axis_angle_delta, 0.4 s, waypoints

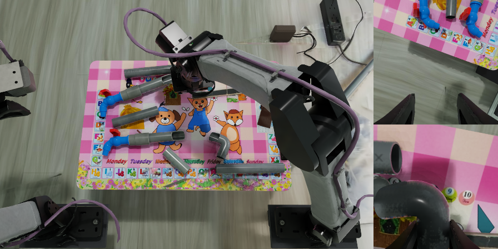R 366 -3 29, 20 4 -98, 18 -98 0, 26. L 244 350 202, 11 -32 -94, -94 -35 1, 40. Camera 55 7 715, 27 0 -96, 0 -100 0

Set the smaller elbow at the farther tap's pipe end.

right position: -0.3 -0.1 -1.3; rotation: -0.63 0.68 0.38 1.3; gripper: 2.2
left position: 0.0 0.0 0.0; rotation: 0.40 0.88 -0.26 0.2; gripper: 4.0
